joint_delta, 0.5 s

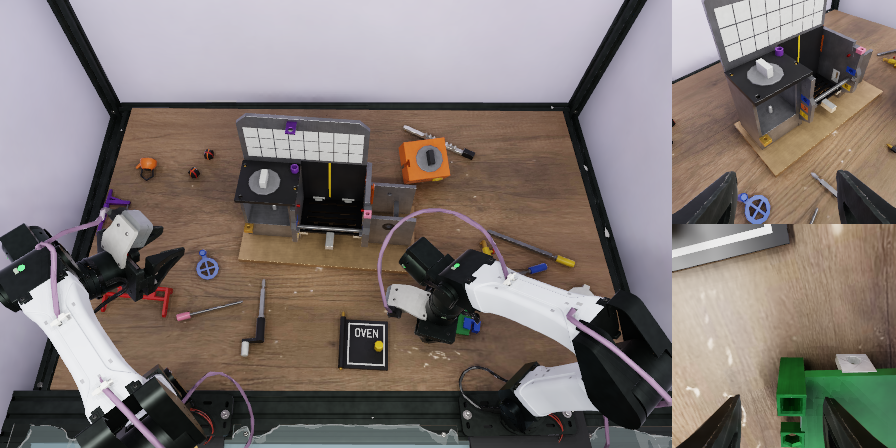R joints 40 78 41 -49 -2 -34, 154 -160 39, 3 5 -100, 97 -26 2, 40. L joints 41 59 58 -80 66 80, 213 287 265, 66 -65 -38, -70 -71 0, 51. Camera -178 25 979, 51 -1 -86, 0 -100 1

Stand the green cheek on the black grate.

R501509494529498490499 L500500500498500500499
